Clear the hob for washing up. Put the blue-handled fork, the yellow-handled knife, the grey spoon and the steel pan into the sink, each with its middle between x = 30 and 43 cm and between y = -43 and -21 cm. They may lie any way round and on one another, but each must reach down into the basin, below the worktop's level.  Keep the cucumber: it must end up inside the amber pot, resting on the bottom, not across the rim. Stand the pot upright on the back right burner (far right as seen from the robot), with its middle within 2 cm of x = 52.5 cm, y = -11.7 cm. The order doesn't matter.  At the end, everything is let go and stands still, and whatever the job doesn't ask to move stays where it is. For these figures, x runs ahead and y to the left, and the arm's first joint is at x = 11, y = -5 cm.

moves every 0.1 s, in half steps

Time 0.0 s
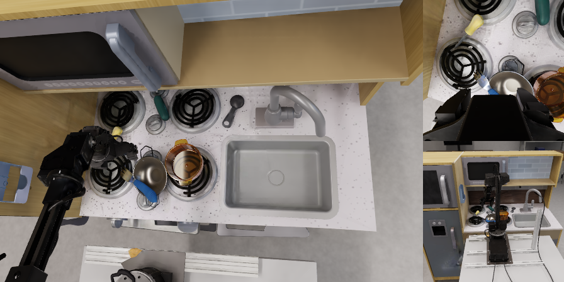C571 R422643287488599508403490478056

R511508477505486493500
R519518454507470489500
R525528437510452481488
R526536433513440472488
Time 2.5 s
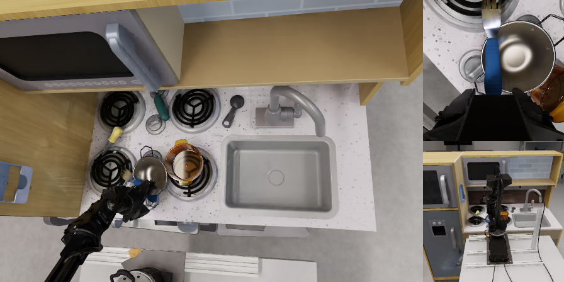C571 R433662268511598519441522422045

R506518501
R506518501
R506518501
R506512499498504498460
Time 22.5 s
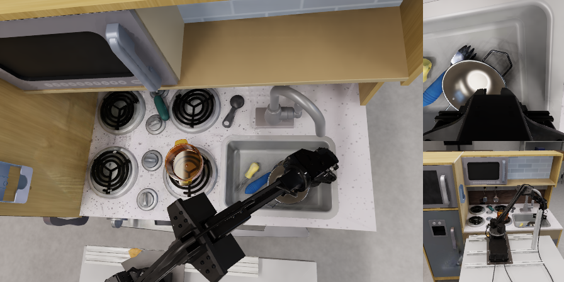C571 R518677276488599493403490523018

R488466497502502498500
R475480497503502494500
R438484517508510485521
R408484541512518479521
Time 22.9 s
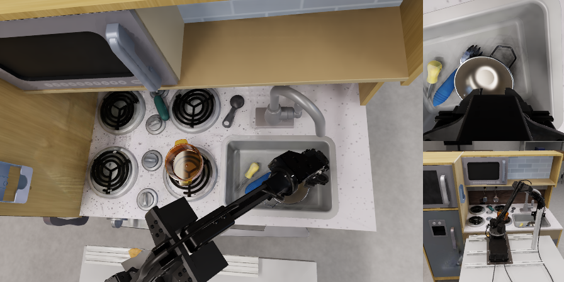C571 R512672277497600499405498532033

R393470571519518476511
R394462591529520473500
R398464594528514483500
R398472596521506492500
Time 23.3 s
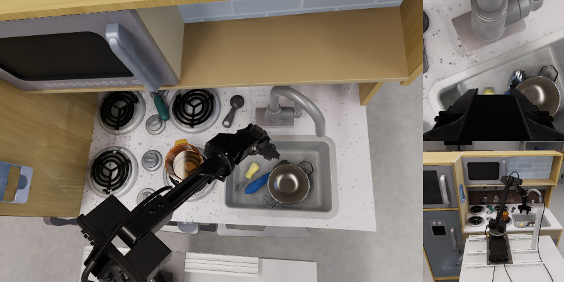C571 R493665296514598517413504548038

R406486595514502498500
R412496591504492504500
R437512568500492504500
R461524547500494502500
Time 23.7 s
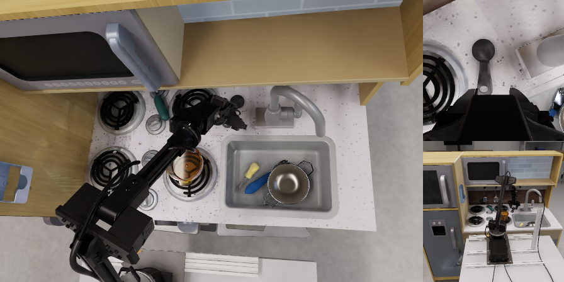C571 R478665312512596524412499548038

R480522518
R493510505
hold
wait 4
R504514502
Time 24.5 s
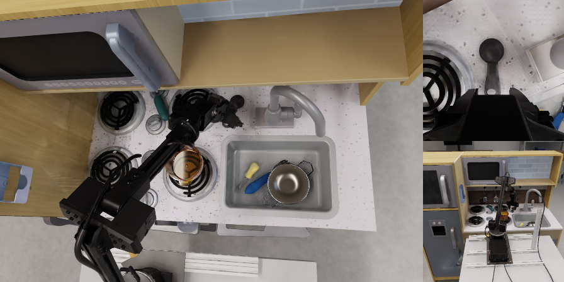C571 R476667313511597523412499548038

R504524504
R504528504
R504526504
R504520504
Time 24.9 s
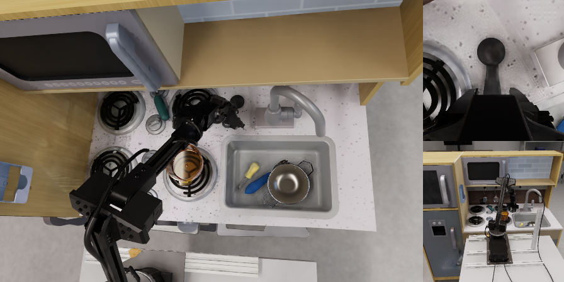C571 R477672314511597522412499548038

R502516502
R500514502
R500514502
R500512500498498500462
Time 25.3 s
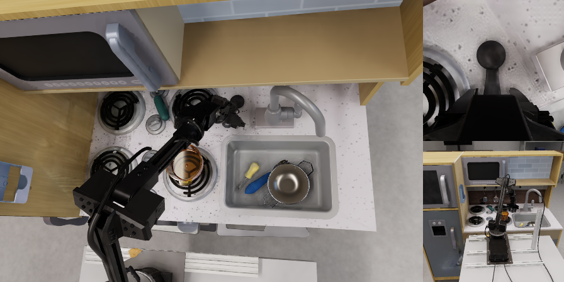C571 R477673315512596524412499548031

R500510498498500500462
R498510496498500500477
R498508496498498500478
R498510496498498500478
R498510496
R500508496
R500506498
R500504498
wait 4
R500474496498504500490
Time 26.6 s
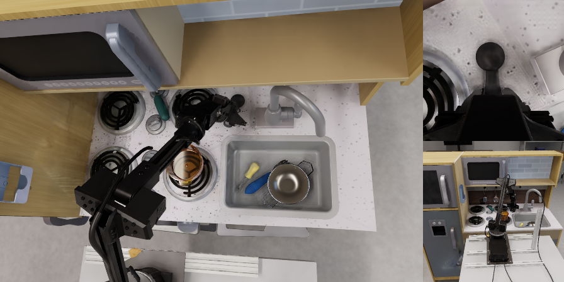C571 R478673316513596524412500548024

R499444494
R502426447496512502490
R507414407496522502490
R530440380496530504490
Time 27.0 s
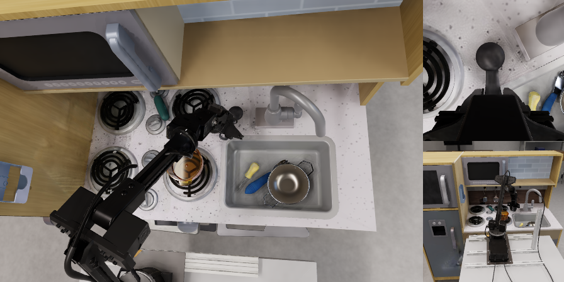C571 R477664303512598517416501555024

R553474369496534504490
R557526385496534504490
R552566409496532504490
R530570448496524504490
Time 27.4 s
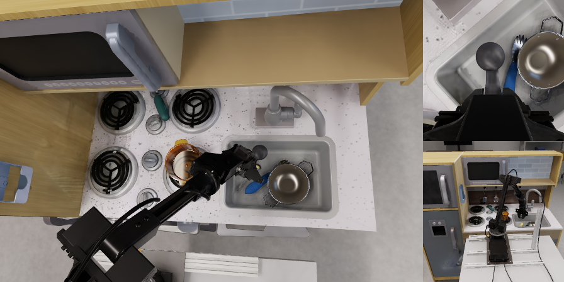C571 R488672282512599510429501570024

R507572475496516504490
R502554496500508502490
R498538502
R500514504502502500514
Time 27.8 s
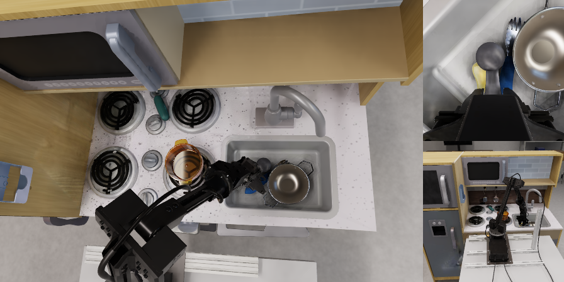C571 R488683279511599508432501573024

R503496506504502500511
R500492504502502500509
R503490506
R505488506
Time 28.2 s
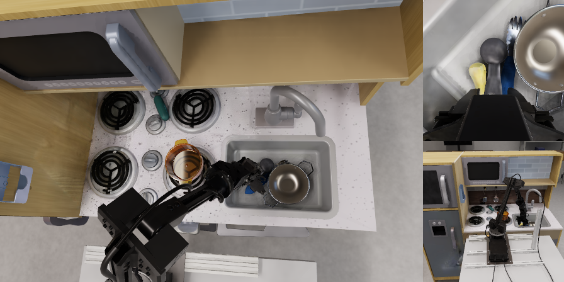C571 R488684279510599508433501574034

R503488506
R502490504
R502494504
R502496504
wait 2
R498480498
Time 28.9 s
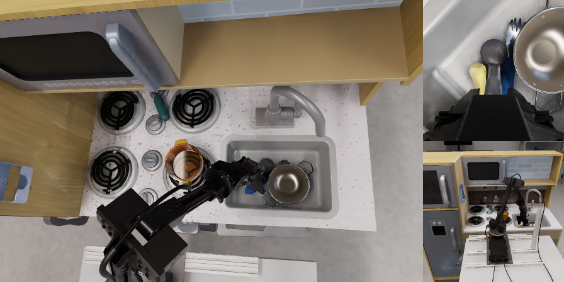C571 R488683280511599509433501574034

R498462498
R496428498
R494404497
R483388524504500500500
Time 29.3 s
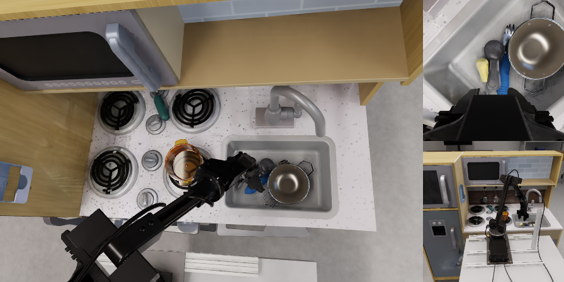C571 R487668279509599508434500575034

R471386548506496497500
R451406578519474488500
R437424596532454480500
R417456598536440478512
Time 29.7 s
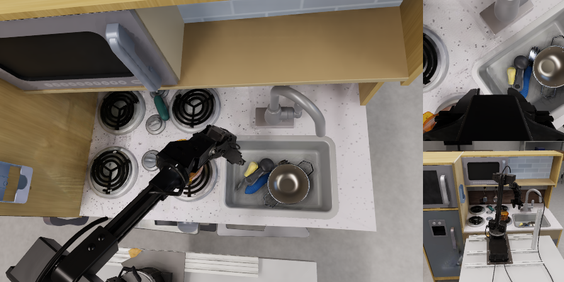C571 R477651294515596525420497559037

R404478598537434476512
R393500585528428481507
R385518572518426484500
R386536561507428487500
